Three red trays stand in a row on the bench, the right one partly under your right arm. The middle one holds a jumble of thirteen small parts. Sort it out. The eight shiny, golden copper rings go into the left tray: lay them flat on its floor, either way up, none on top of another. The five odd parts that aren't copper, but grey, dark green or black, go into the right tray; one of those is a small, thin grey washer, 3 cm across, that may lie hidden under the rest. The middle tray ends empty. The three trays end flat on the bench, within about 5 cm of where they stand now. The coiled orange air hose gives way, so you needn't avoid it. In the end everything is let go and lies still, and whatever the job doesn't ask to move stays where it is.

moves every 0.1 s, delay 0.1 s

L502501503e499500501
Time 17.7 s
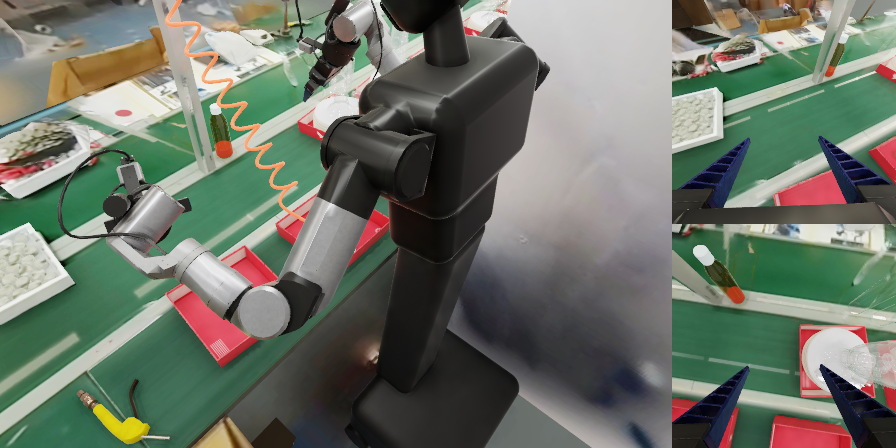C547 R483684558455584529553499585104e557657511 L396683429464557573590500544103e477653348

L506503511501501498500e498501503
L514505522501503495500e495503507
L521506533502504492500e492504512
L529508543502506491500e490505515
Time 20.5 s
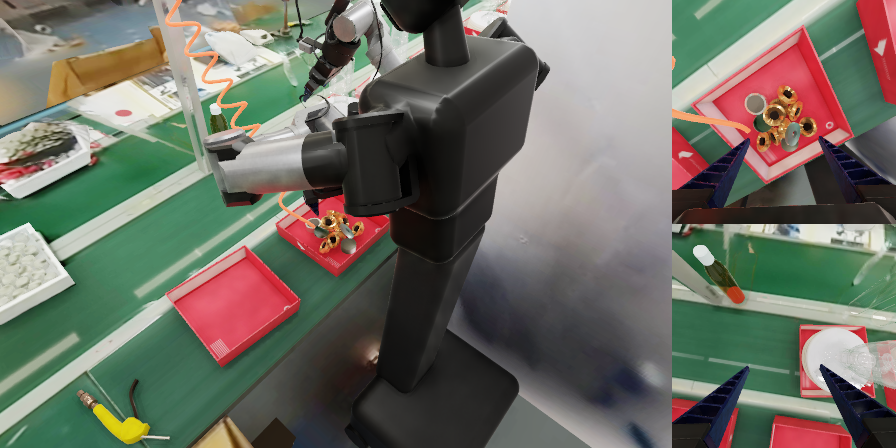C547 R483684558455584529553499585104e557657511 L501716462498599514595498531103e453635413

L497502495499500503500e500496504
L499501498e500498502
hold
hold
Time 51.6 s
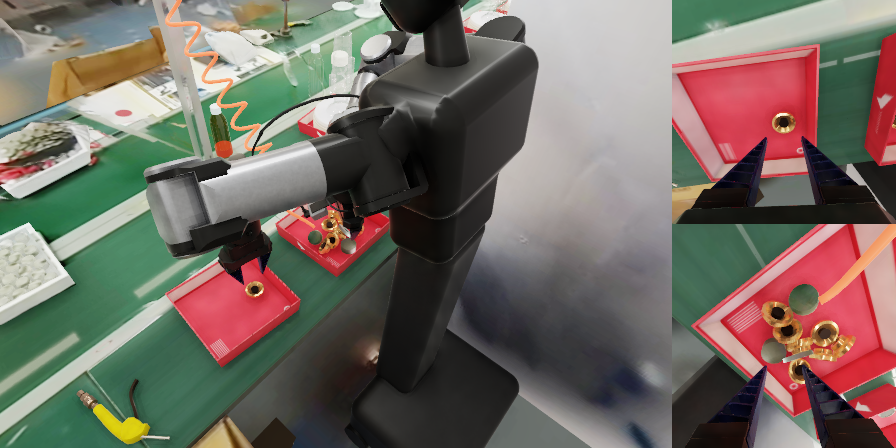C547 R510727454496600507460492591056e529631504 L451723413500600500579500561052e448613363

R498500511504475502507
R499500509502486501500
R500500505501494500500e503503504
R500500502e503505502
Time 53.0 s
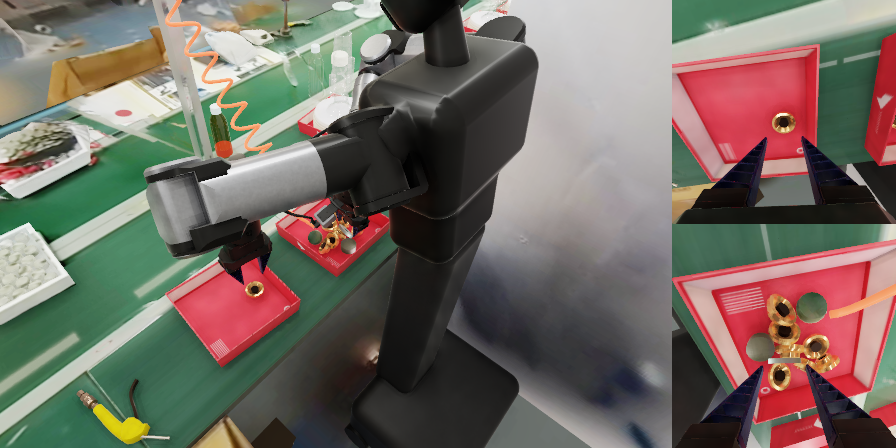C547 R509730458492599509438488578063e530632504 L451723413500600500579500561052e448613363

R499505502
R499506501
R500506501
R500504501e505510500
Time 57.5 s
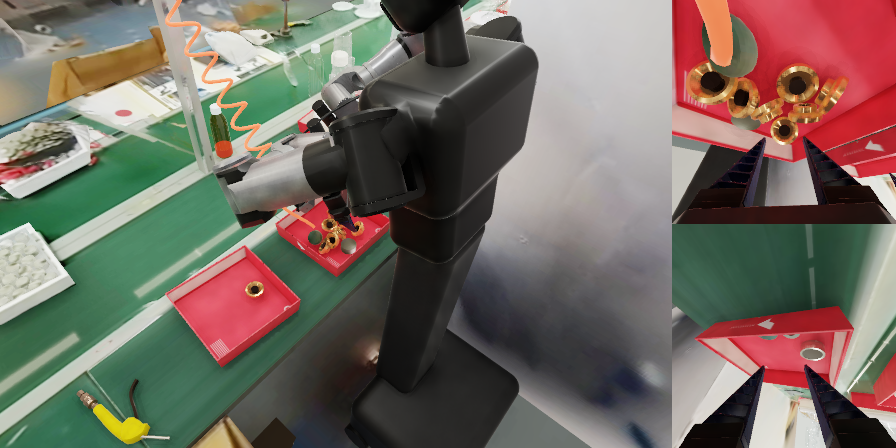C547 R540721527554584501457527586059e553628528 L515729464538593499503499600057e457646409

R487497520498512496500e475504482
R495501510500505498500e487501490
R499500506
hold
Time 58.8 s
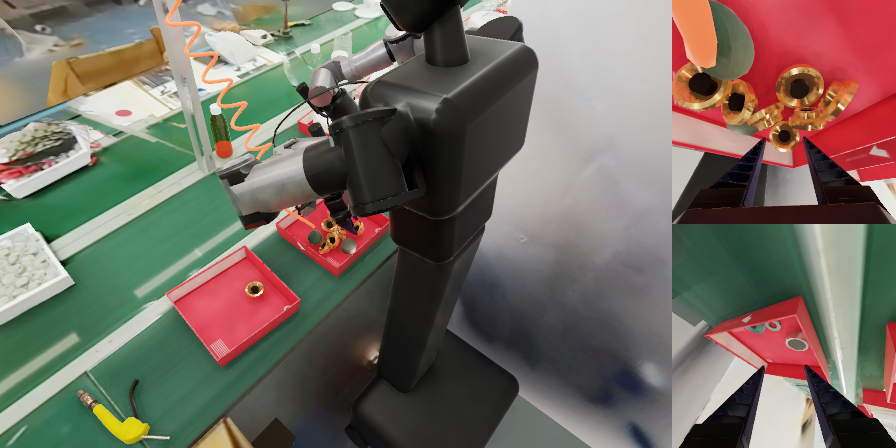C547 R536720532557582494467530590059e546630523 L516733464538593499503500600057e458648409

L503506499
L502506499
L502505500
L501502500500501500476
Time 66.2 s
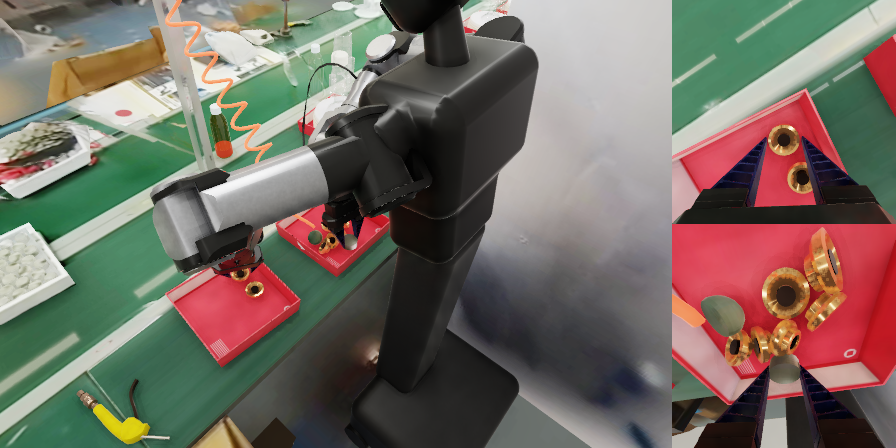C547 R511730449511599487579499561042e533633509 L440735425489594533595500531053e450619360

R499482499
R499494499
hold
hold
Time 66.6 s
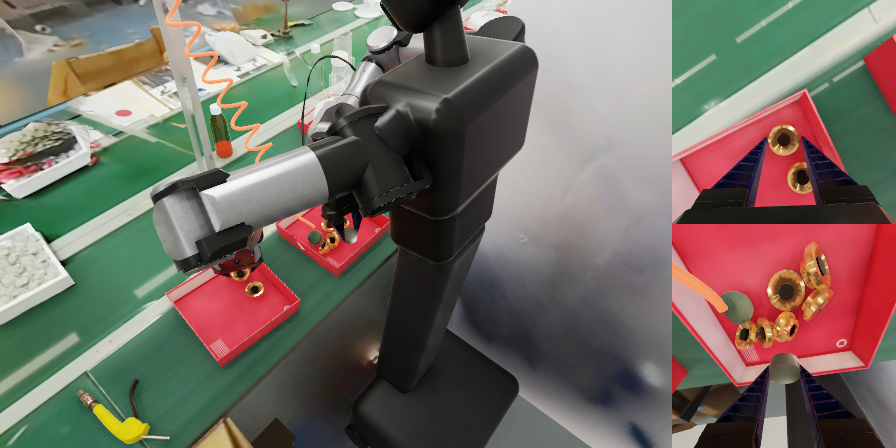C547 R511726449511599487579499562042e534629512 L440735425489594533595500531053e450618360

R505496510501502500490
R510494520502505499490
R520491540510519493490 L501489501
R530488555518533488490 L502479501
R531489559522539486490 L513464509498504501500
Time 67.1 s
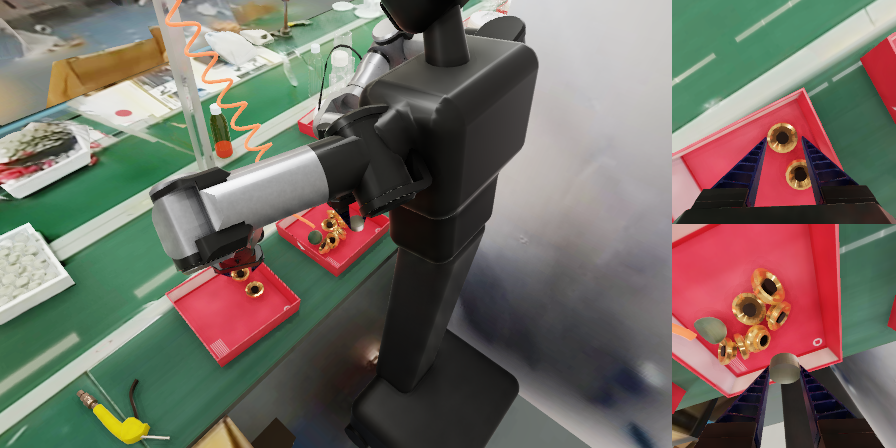C547 R519722464518598497592484535042e538626518 L441732425489594533595500531053e449616360

R530490556522540486490 L526455517497508502500
R528492555522540486490 L541463528495518504492
R528493556523541486490 L550477529491525506492
R528496556523542486490 L557489534489530506495
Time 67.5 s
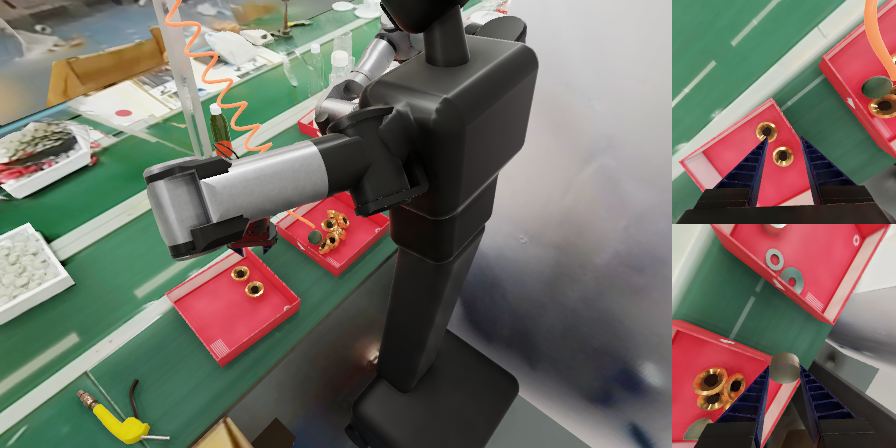C547 R534718490546588510583462459042e543621524 L459718434490597523600509503046e447617371

R528498556523542486490 L556496533488532507500
R530504557522542485490 L556502532487532507500
R531508558522542485490 L554505531487532508500
R529521555519534488490 L552510530487532508500
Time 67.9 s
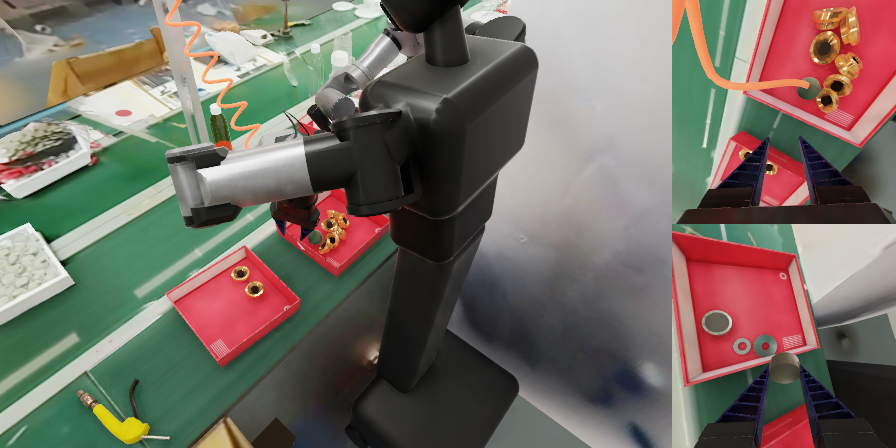C547 R546721513567574502535471411042e548625526 L483720447488599509588515455045e449629401

R526532550514526491490e512533497 L551513529488531507500
R517531529507514495490e508533493 L549514529489527507500
R507526510502505499490 L546515528490524507500
R499515500 L532512521494514504500
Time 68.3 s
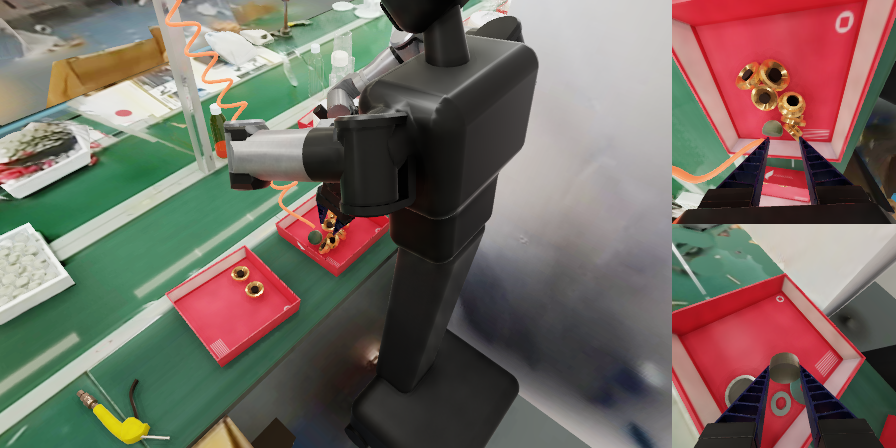C547 R552731524572570497518478404042e551633526 L502725457481598500564512424045e461637426

R500506501 L519508513498504502500
R500502501500500500514 L506504506e510495513
R500502499500500500510 L502501502e503491509
R500501500500500500506 L497499502
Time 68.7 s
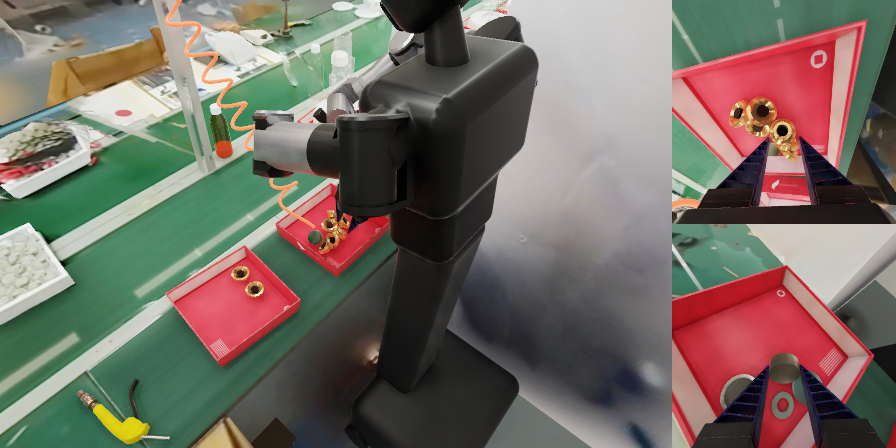C547 R552733524572570497517478404051e550635524 L506727460479598499561512422045e469638435

hold
hold
hold
L499502500
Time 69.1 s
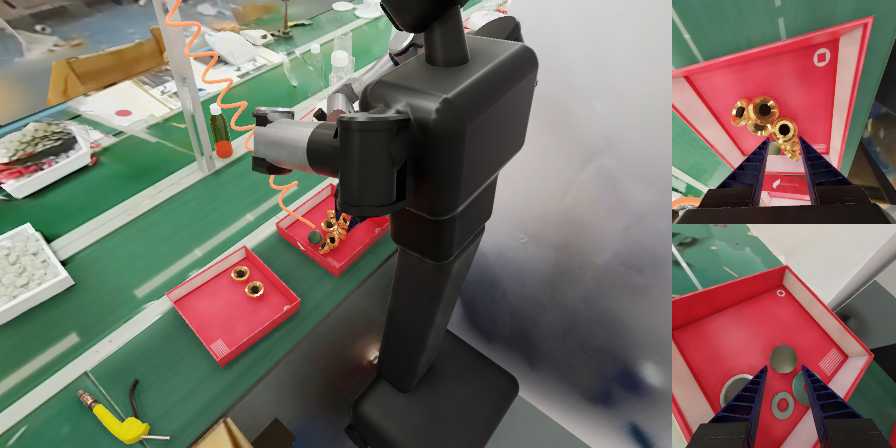C547 R552733524572570497517478404052e550635524 L506727460479598499561512422045e469637436

L499505500
L498507500
L499506499
L500506499
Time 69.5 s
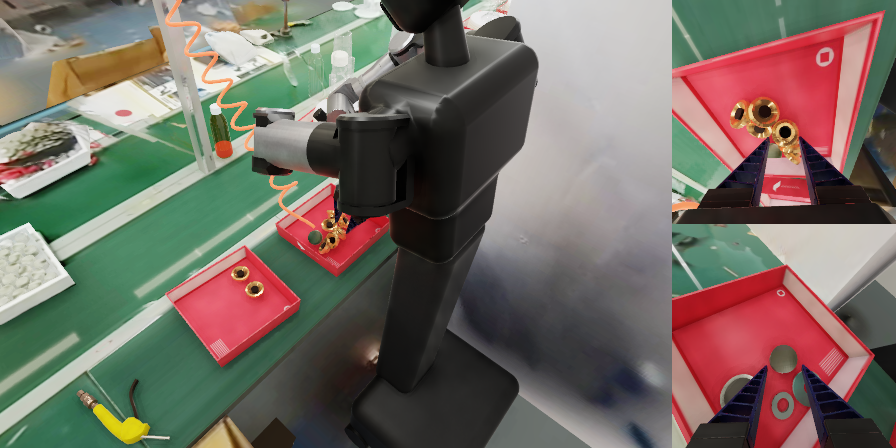C547 R552733524572570497517478404052e550635524 L506730460479598499561512422045e469638435

L500507500
L499507499
L498506499
L499504499500500500475
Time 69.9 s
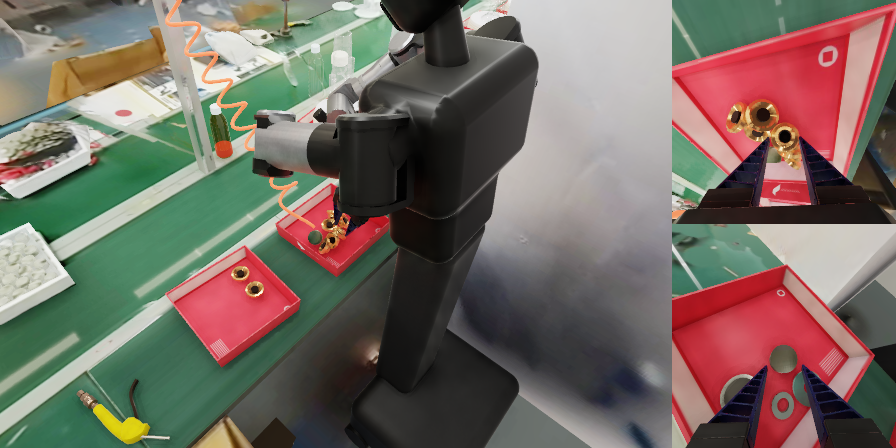C547 R552733524572570497517478404052e550635524 L506732460479598499561512422045e470639435

L500502500500500500475
L500501500500500500486
L500500500500500500490
L500500500500500500490
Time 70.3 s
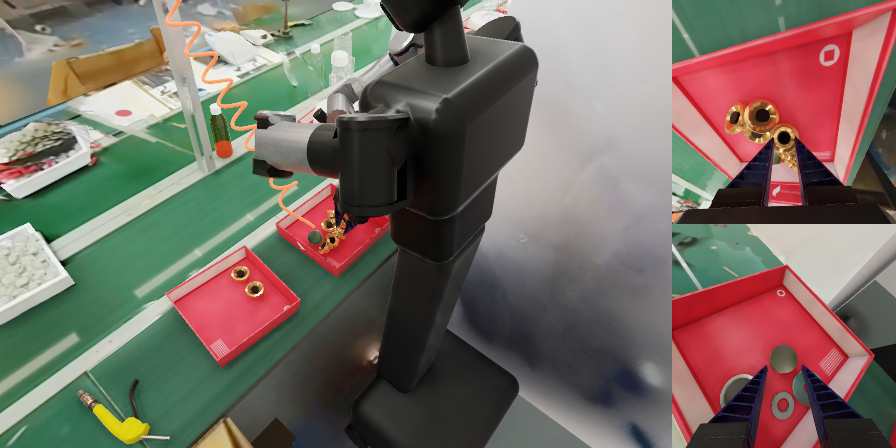C547 R552733524572570497517478404052e550635524 L506732460479598499561512422031e469638435

L500501500500500500490
L500488500
L500476500
L499470501
L499470501
L499482501
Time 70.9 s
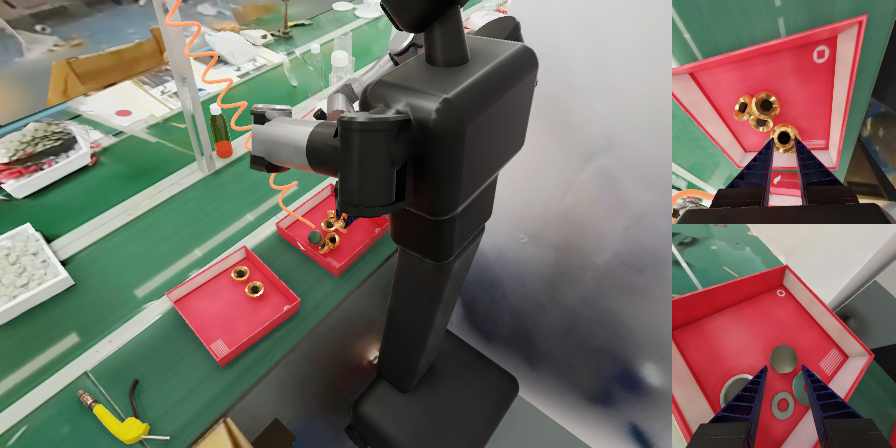C547 R552733524572570497517478404052e550635524 L506721460479598499561512422031e468634436

L499494502e499491504
L498499500e500494503
L498499501
hold
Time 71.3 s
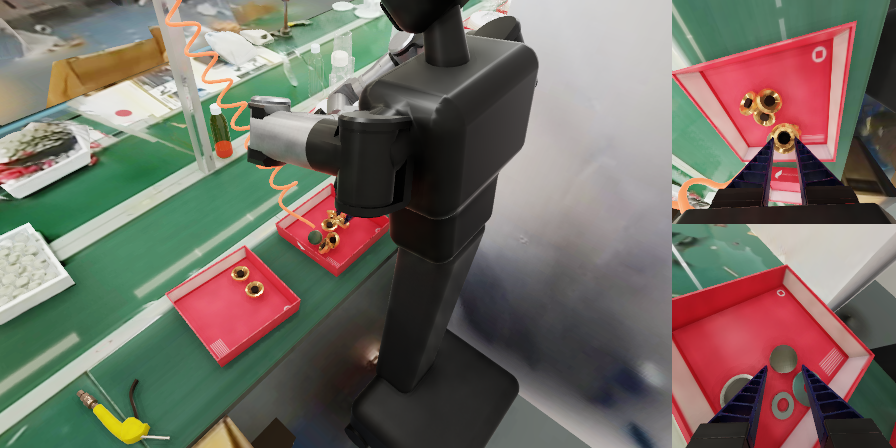C547 R552733524572570497517478404052e550635524 L506721460479598499561512422031e467632436

hold
L492495495500499500490
L485490490501497500490
R495489505 L468490480509483500490
R490477511500500501500 L455492472516470501490
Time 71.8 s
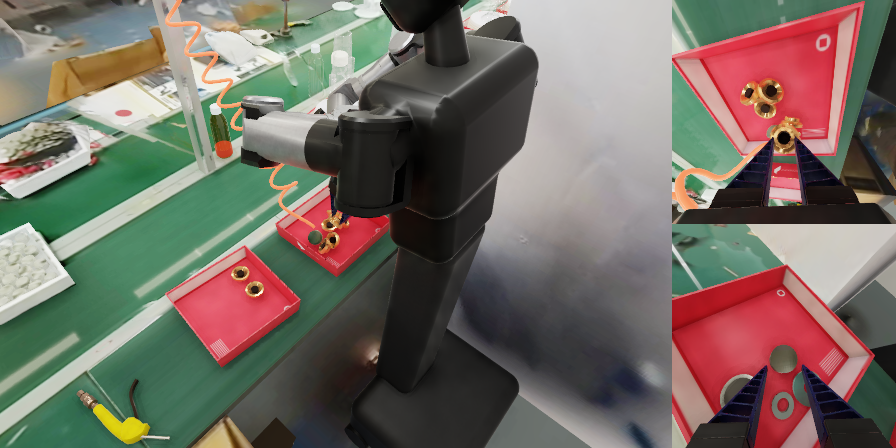C547 R551730526572569497517478404052e550633525 L495717455478597505575520437031e458629425

R486471514500501503500 L451496464517463500490e461489438
R486471512 L454498465519461499490e468490433
R492483506 L453500466519461500490
R496495502 L457502465519461499490
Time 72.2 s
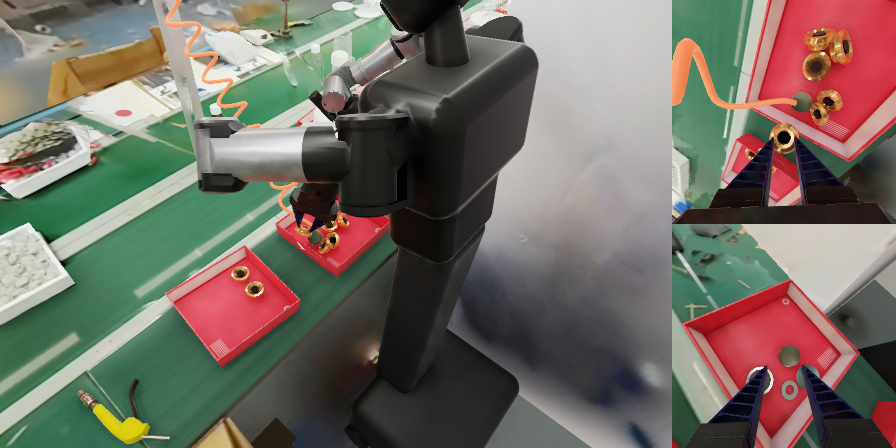C547 R547721530570571496517478404052e550628527 L473716443470593519595531497031e447626398

L456504466519460499490
L456505465519460499490
L454507467520460499490
L454509466519460499490
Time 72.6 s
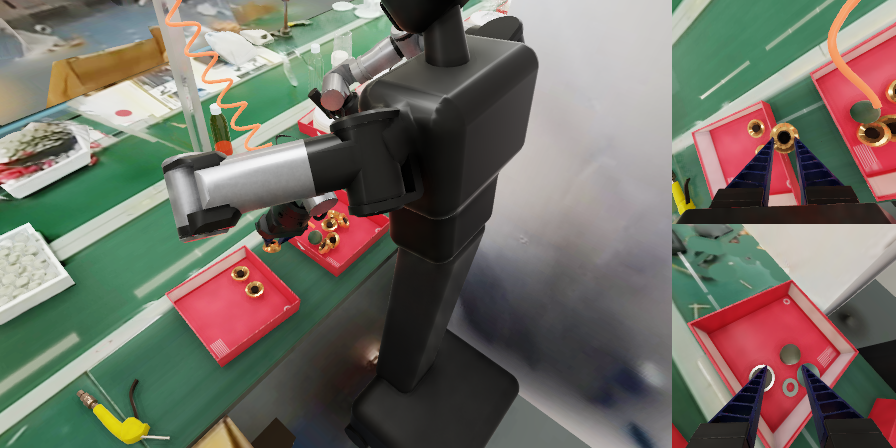C547 R547721530570571496517478404052e550628527 L454718430457587526577520560031e447623373

L450512465518460500490
L449515465518461500490
L453523468514469501490
L457529471510478501490
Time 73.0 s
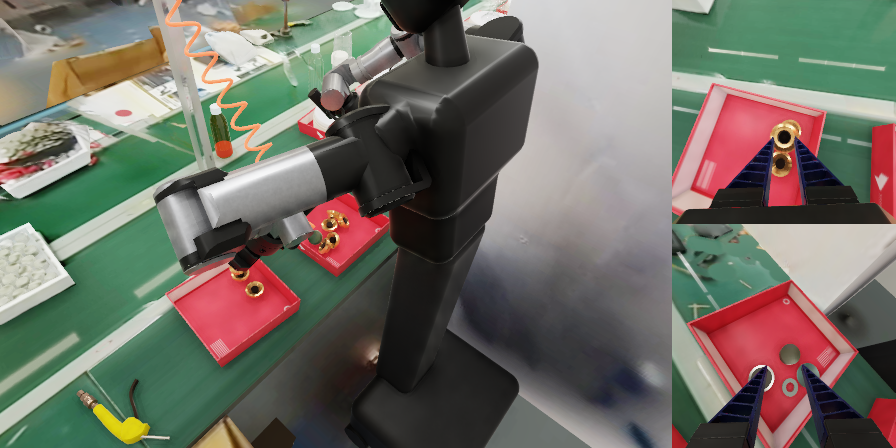C547 R547721530570571496517478404052e550628527 L436724418446581522541503591030e450622361

L474527481505489500490
L488521490
L498513499
L499506499
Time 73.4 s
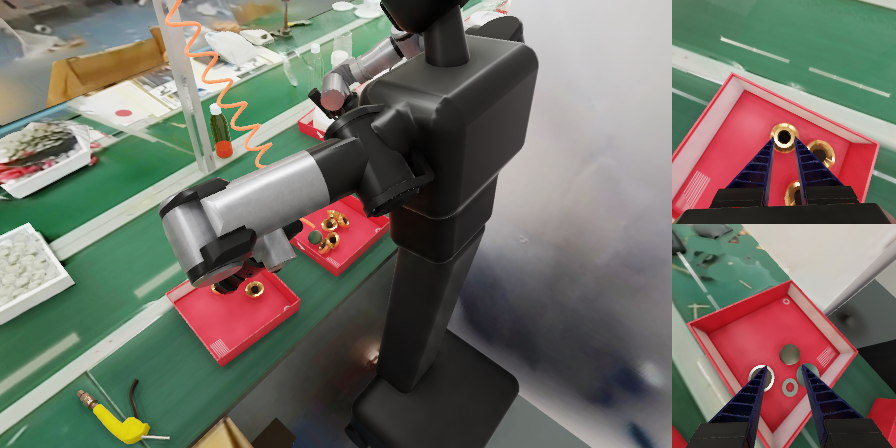C547 R547721530570571496517478404052e550628527 L428733413444580520532499595030e451625359

L500503500500500500514
L501502501500500500510
L502501500500500499506
hold
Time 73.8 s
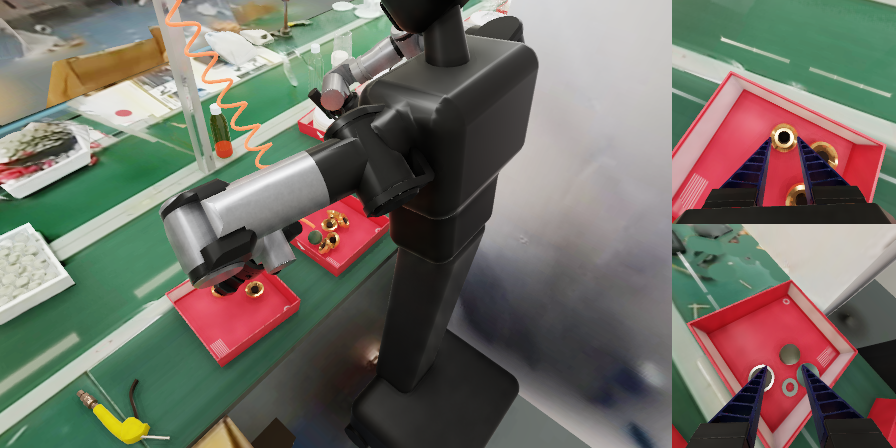C547 R547721530570571496517478404052e550628527 L428733414444580520532498595040e451625359

hold
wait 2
L505492505
L510484509
L526480524501494495500
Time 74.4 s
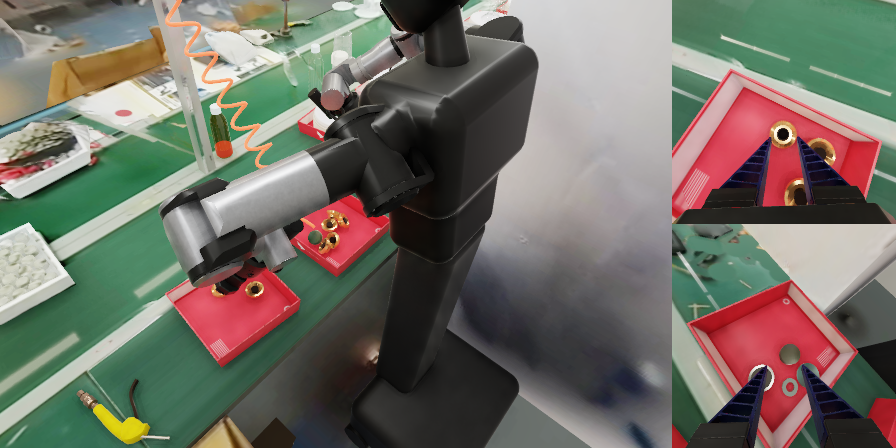C547 R547721530570571496517478404052e550628527 L431730415444581520532499595040e451626362

L541480535501488491500
L550483548503486488518
L550488546503484485518
L549490547502482485510
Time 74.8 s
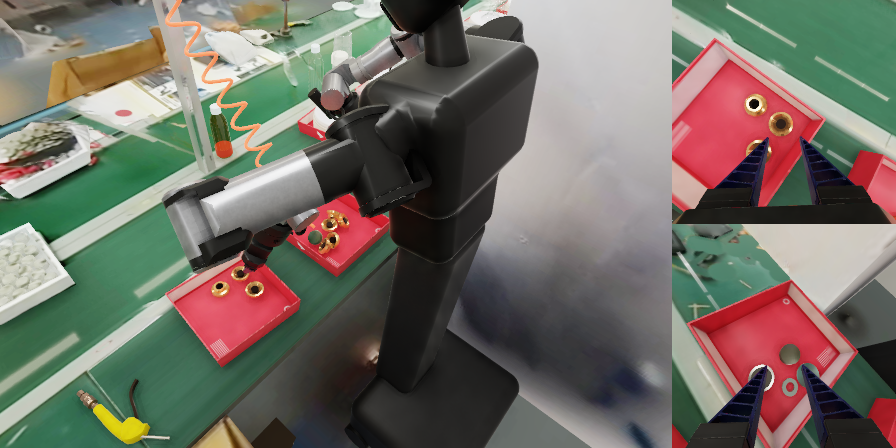C547 R547721530570571496517478404052e550628527 L450725429457590509509494599056e449631373

L548492547502481485500
L548495546502482485500
L547497543502481485500
L548501544502481485500
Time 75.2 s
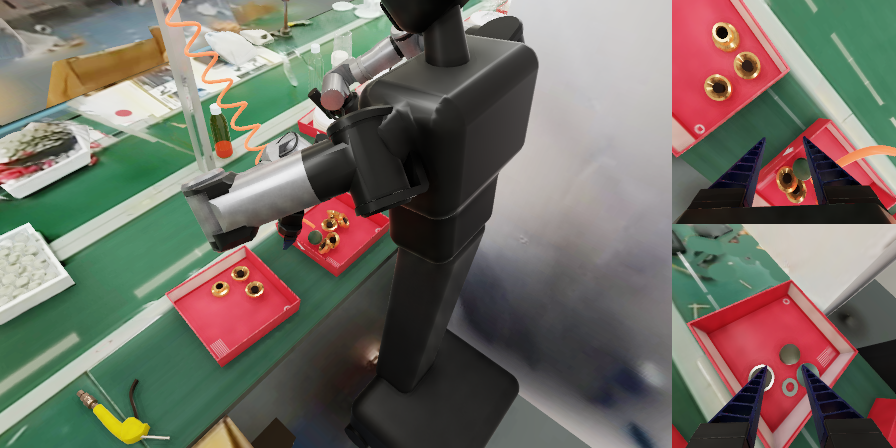C547 R547721530570571496517478404052e550628527 L472723447478598501479494598057e451641392

L549503544501481485500
L548508542501483487500e518515539
L545512541501486488500e520513536
L530516527500493493500
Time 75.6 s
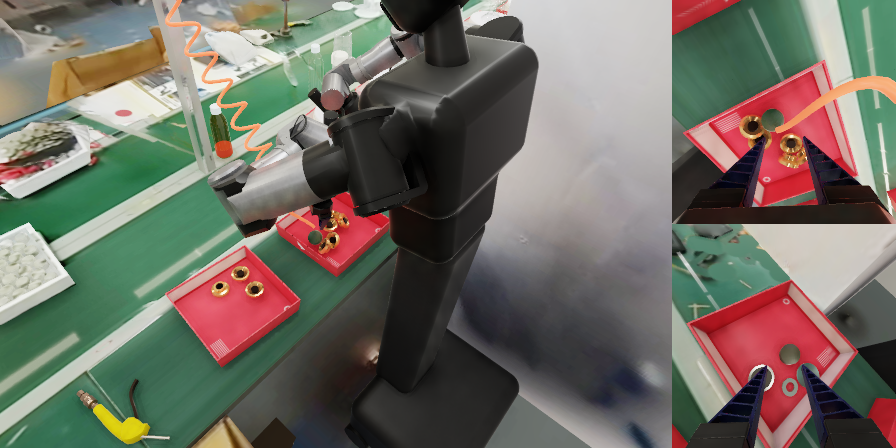C547 R547721530570571496517478404052e550628527 L493726464498600500456499590057e458649406

L516518515500497498500
L506512505
L504504501
hold
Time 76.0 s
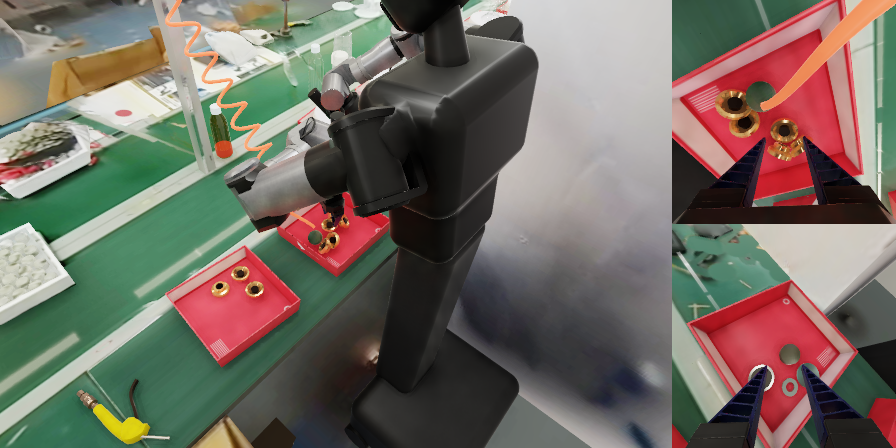C547 R547721530570571496517478404052e550628527 L497730468500600500453500589057e462652411

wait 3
L500503500
L500506500
L500508499
L501507499
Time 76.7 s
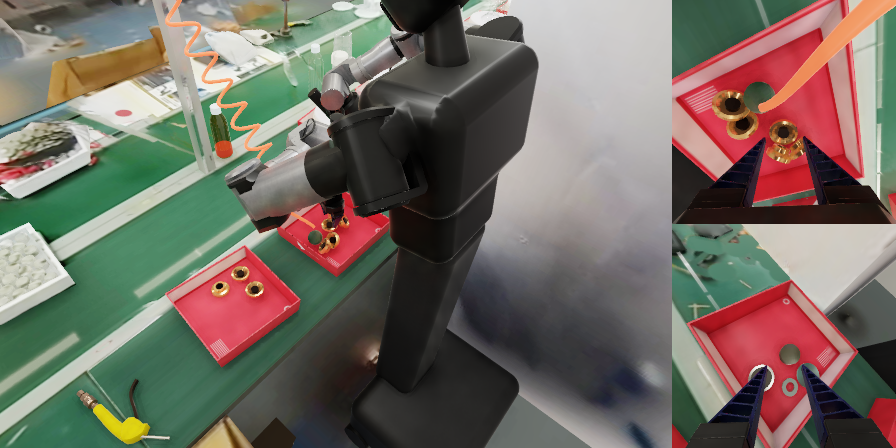C547 R547721530570571496517478404052e550628527 L497732469500600500453500588057e463652411

L501506499
L501506500
L500507500
L501507500
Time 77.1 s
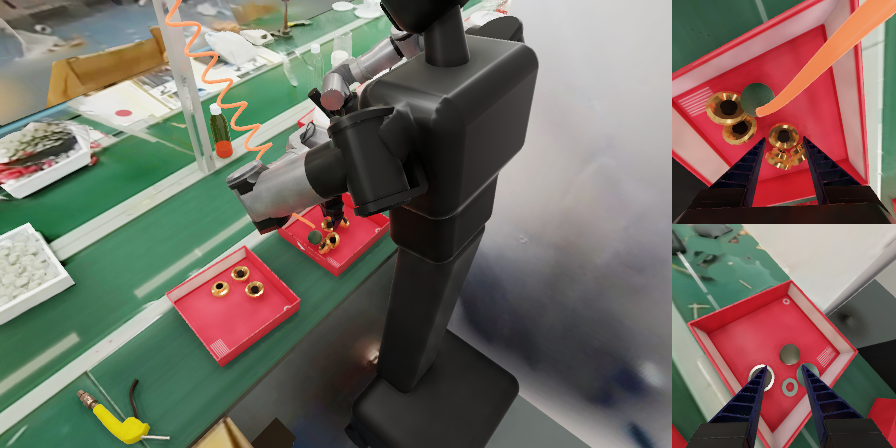C547 R547721530570571496517478404052e550628527 L497735469500600500453500588057e463653411

L501507499
L501506499
L501504499500500500476
L501502500500500500476
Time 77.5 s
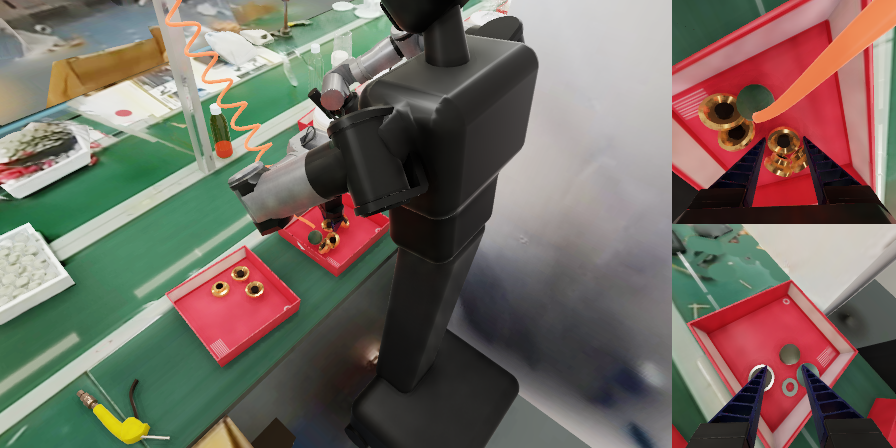C547 R547721530570571496517478404052e550628527 L497737468500600500453500588047e464654411

L501501500500500500486
L501501500500500500490
L501500500500500500490
L501500500500500500490
L501489500
L501477500
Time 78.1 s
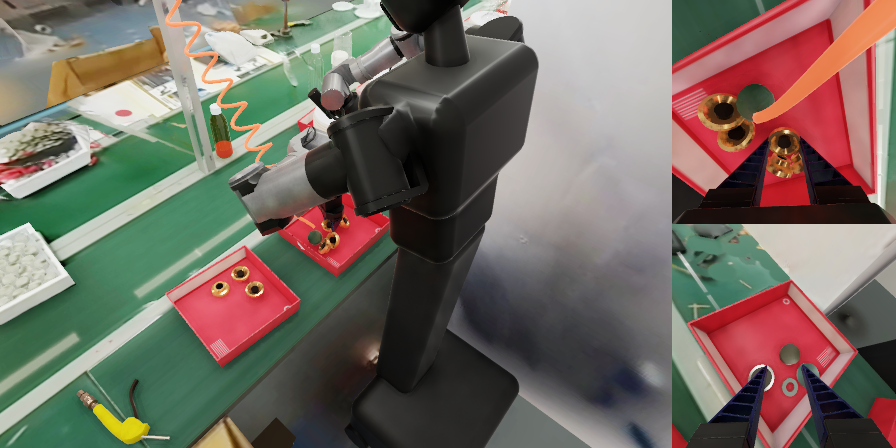C547 R547721530570571496517478404052e550628527 L497736468500600499453501588044e463653411

L498470502
L498470502
L499482501
L499494501
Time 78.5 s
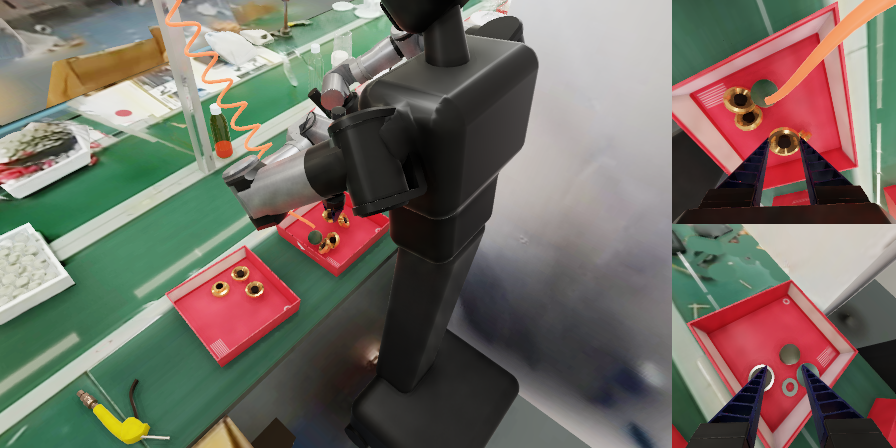C547 R547721530570571496517478404052e550628527 L497725469500600500453500588044e461650412

L498499499
L498499500
L498499500
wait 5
L496495493
L493489486
R492498492 L485487468500503500490
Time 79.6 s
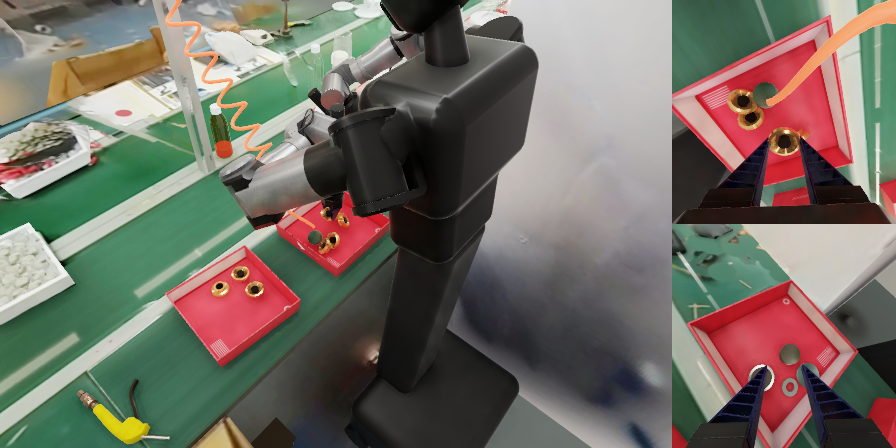C547 R547721530570571496517478404052e550628527 L495723466499600500453500588044e458648407

R484496485500500501500 L478487454500507499490
R470498468500497508500 L474490446500508499490e476474446
R462500455501495513500 L475492446501509499490e480470444
R458502445500493516500 L475496444500510500490
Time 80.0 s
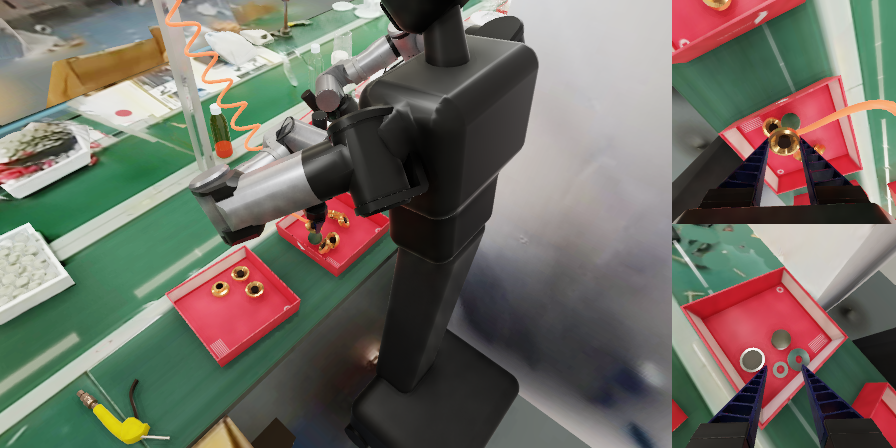C547 R534721515560580499522482404052e546625525 L482718442500600500466500594044e450637385

R458504444500493518500 L475499444499509500490
R460505443500492519500 L475503445500509499490
R461505443501492519500 L474506444500508499490
R461505442500492520500 L475513443499507500490
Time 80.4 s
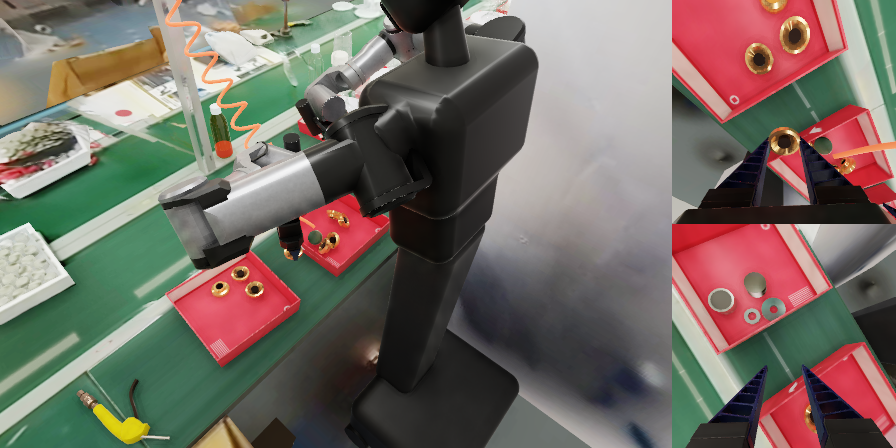C547 R518723495539592505533492406052e542623522 L471719422500600501478499597044e449625366

R461505442500492520500 L476519444499507500490
R462506442501492519500 L480530453499505499490
R462506442501492518500 L482537462
R465507444501493516500 L491532477
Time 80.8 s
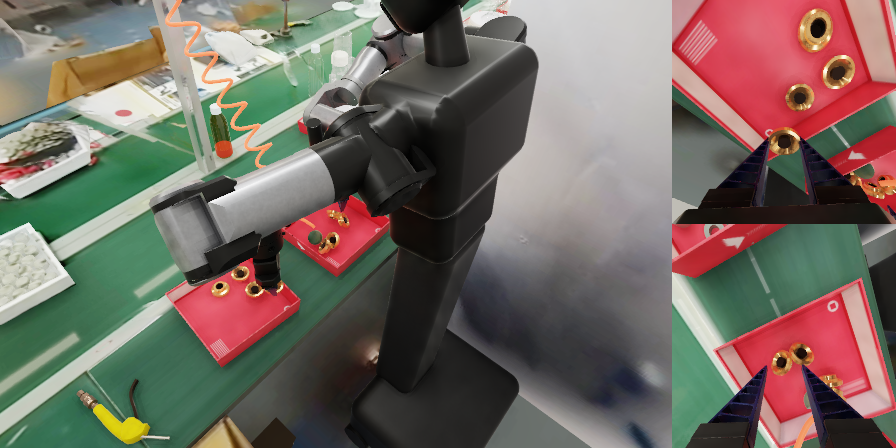C547 R500726472510599510543505410052e534625513 L462730404500600501486499599044e453617354

R465507445501494515500 L497525488
R475506460500496509500 L502514499
R484504475500498504500 L502507498
R491502491 L501503500500501500514
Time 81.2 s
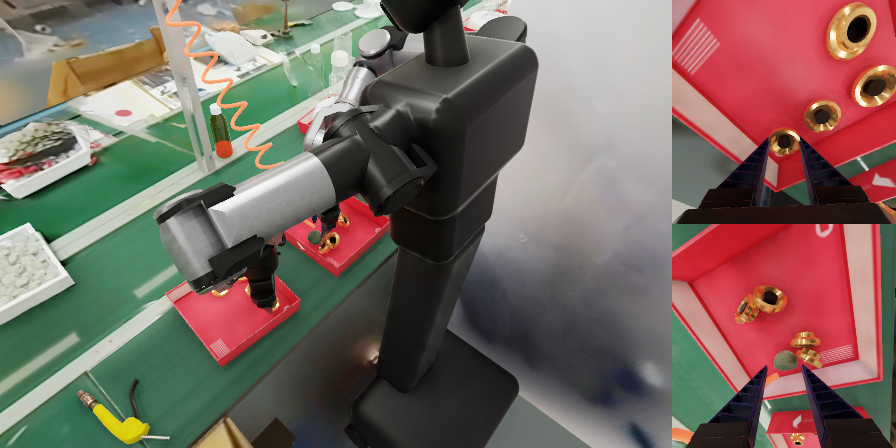C547 R489728454494599510547512412052e527629502 L461736401500600500485500599044e454620353

R498501496 L502502500500501500510
L503502499500500499505
L503502499
L502502499
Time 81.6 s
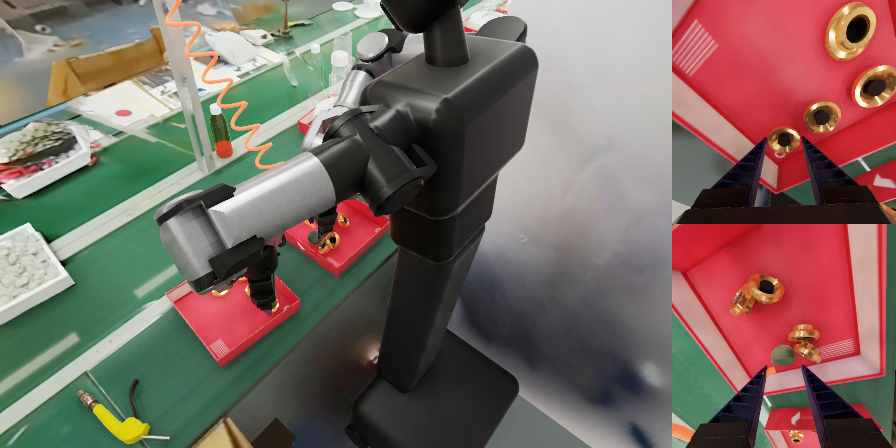C547 R488728453494599510547512413052e526629500 L461736401500600500486500599053e454620353

hold
hold
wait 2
R500502501
R499504501
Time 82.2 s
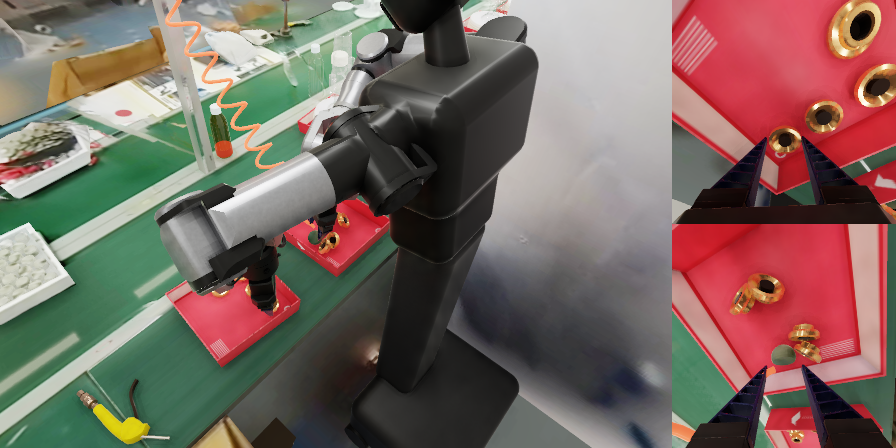C547 R488728454494599510547512412052e526629500 L461737401500600500486500599053e454621353

R500506501
R500506500
R501506500
R501505500
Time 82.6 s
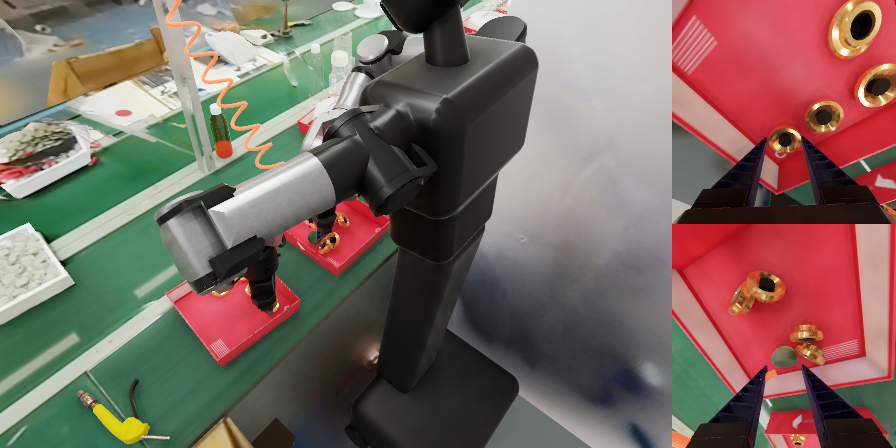C547 R488730454494599510547512412052e526630500 L461737401500600500486500599053e454621353

R501506501
R500506501
R501504500e504508500
R501504500e504509500
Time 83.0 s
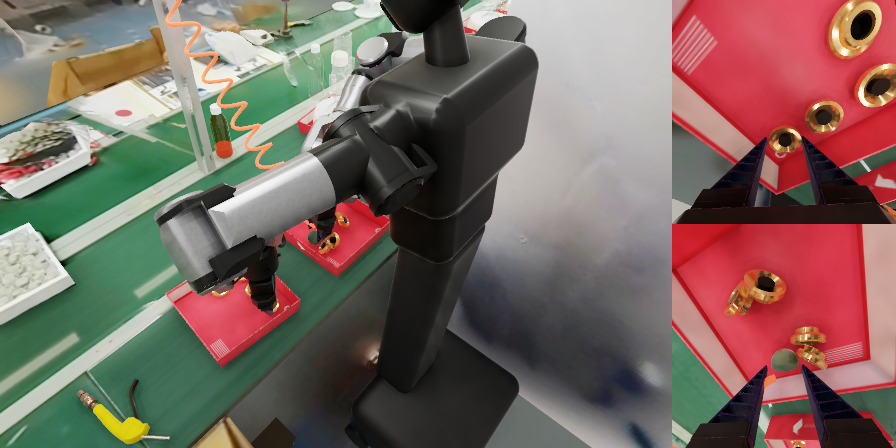C547 R488732454494599511547513413052e527632499 L461737401500600500486500599053e454621353

R500504499
R499505500
R500505500
R501504500
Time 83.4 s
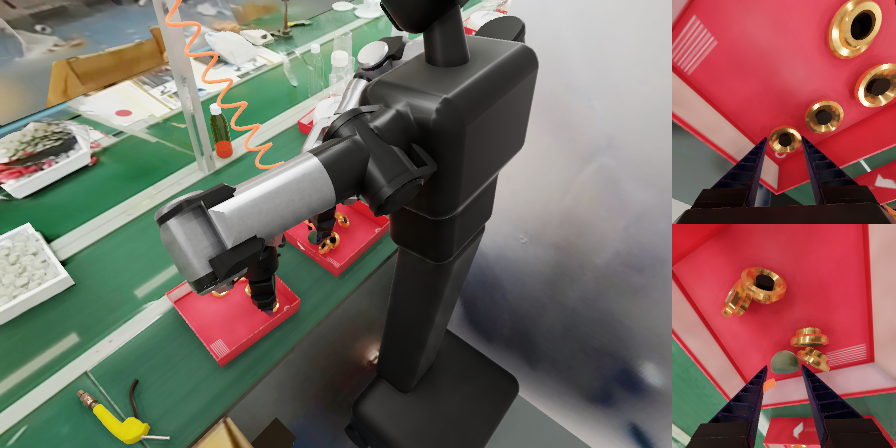C547 R488734454494599510547512412052e528634499 L461737401500600500486500599053e454621353

R501502500500500499478
R501501500500500500477
R501501500500500500487
R502501499500500500490
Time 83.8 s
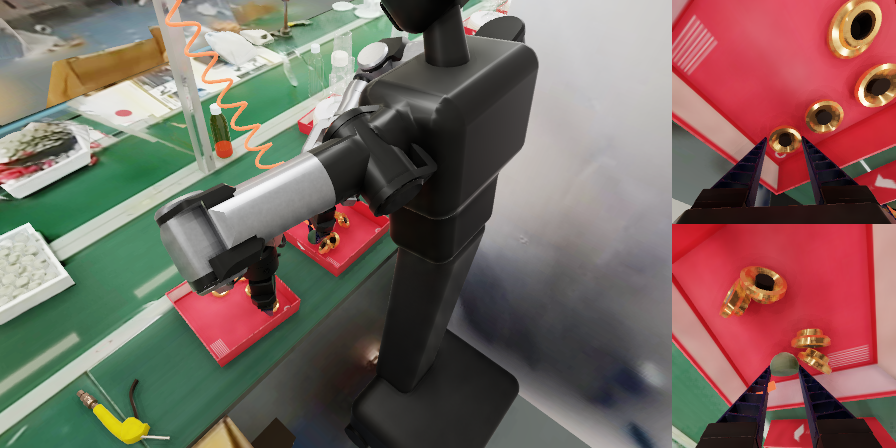C547 R487734454494599511547513412040e528634499 L461737401500600500486500599053e454621353

R501500500500500499490
R501500500500500499490
Re503505501
R501488500
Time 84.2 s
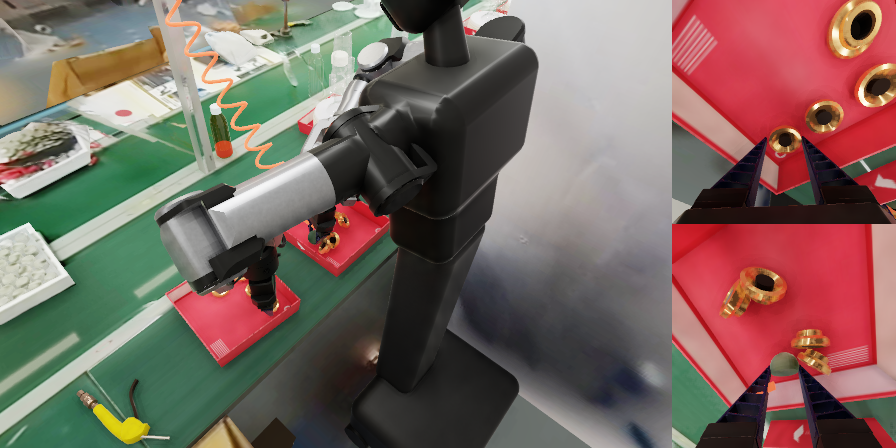C547 R488734454494599511547512412040e527633499 L461737401500600500486500599053e454621353

R500476499e497485507
R497470499
R497470500
R498482500
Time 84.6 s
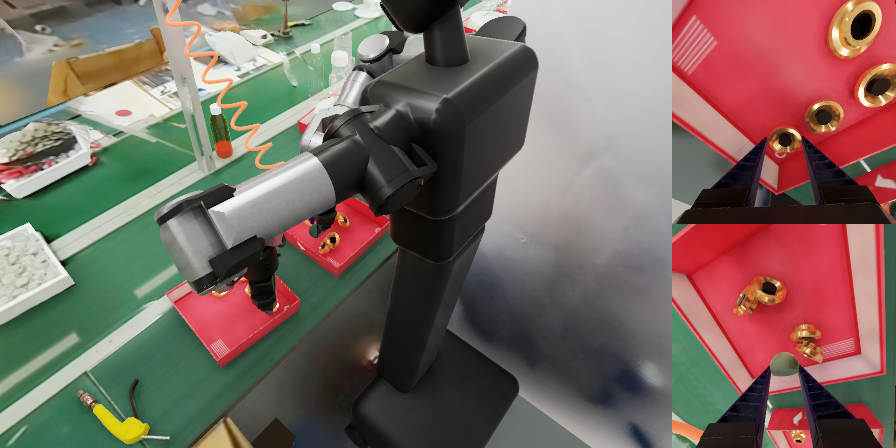C547 R489724454495599511546512412040e527630501 L461737401500600500486500599053e454621353

R497493500
R499498500
hold
R499499500
R498499500
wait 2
